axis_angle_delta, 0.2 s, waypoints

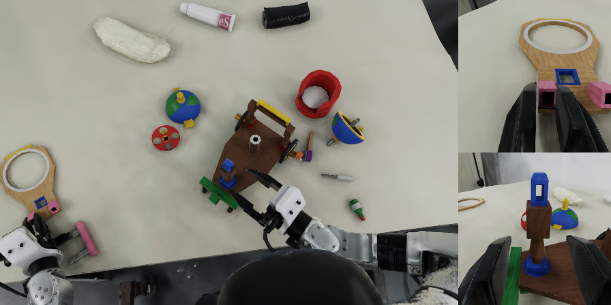R 262 2 103, 72 70 0, 70 -72 0, 46. L 267 423 22, 87 42 -25, 44 -90 1, 14. Camera 94 49 686, 37 -5 -93, -13 -99 0

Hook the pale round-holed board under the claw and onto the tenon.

right rotation: -0.19 0.56 0.81 0.2; gripper: 4.5
left position: 0.4 -0.5 2.2; rotation: -0.41 0.78 -0.47 0.3; gripper: 0.0
